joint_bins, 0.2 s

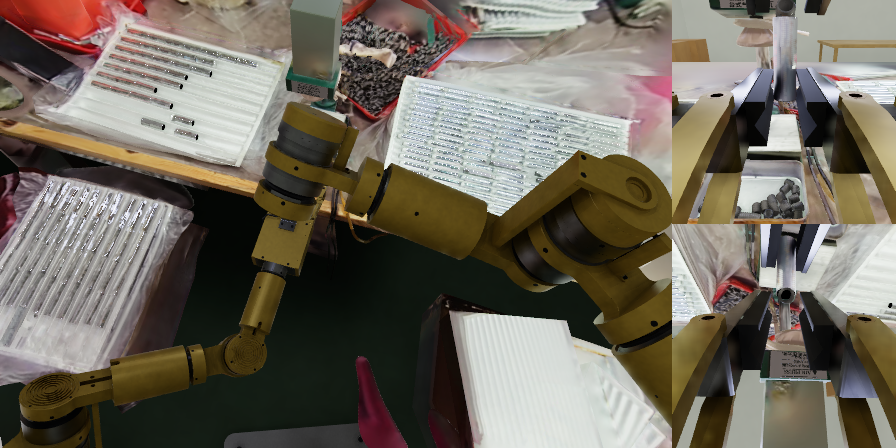R joints 3 103 12 -40 41 90 -107, 623 -64 206, 67 -11 -73, 17 99 0, 20. L joints 44 102 -2 -44 51 60 -113, 625 -63 146, 94 -33 -2, -33 -94 0, 16. Camera 151 -36 915, 40 -7 -91, -8 -100 5

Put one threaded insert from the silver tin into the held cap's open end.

126 128 130 127 125 129 128 54 128 128 128 128 128 128 128 0
